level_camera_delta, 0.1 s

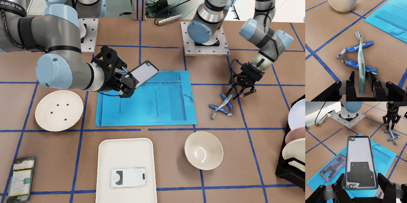R -54 602 401, 48 76 43, 67 0 -74, 74. L 431 788 476, -43 80 -41, -69 0 73, 33. Camera 814, 6 88 48, 100 -7 0

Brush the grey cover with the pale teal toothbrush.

R500500500500500500460 L499502500500500500497
